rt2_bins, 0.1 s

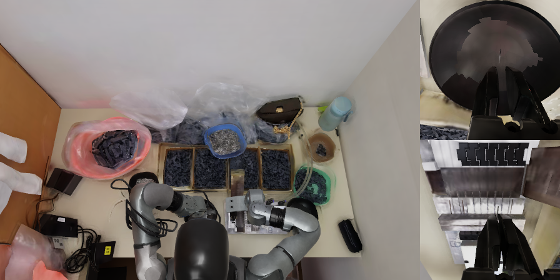R 215 -145 37, -2 -2 -100, 100 1 -2, 1. L 194 39 29, 0 0 -100, -25 97 0, 10. Camera 26 -4 1120, 39 1 -92, 3 -100 0

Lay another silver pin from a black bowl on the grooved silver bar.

0 128 128 128 128 128 128 255 128 128 128 128 128 128 222
